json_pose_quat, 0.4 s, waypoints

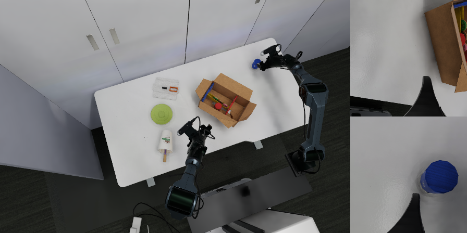R 562 -397 112, 49 10 -86, 23 -97 1, 65. L 272 116 245, 46 -32 -83, 31 -81 49, 49. Camera 48 321 1455, 26 -9 -96, -32 -95 0
{"right": {"position": [0.562, -0.397, 0.112], "rotation": [0.024, -0.958, -0.112, -0.261], "gripper": 0.065}, "left": {"position": [0.272, 0.116, 0.245], "rotation": [0.216, 0.932, 0.215, 0.199], "gripper": 0.049}}

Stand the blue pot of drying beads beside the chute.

{"right": {"position": [0.594, -0.389, 0.059], "rotation": [0.036, -0.956, -0.132, -0.259], "gripper": 0.066}, "left": {"position": [0.273, 0.116, 0.245], "rotation": [0.216, 0.931, 0.216, 0.198], "gripper": 0.050}}
